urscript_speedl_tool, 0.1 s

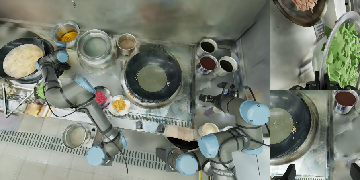R 409 725 228, 4 88 48, 100 0 -10, 88. L -667 1062 487, -36 68 -64, -33 -73 -60, 9. Camera 1207, 0 94 35, 100 0 0

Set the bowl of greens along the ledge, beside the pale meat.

speedl(in_tool([0.000, 0.000, 0.000, 0.00, 0.00, 0.00]), a=5) # right
rq_move(0) # right
speedl(in_tool([-0.054, -0.226, 0.206, 0.07, 0.02, -0.03]), a=5) # left
rq_move(255) # left
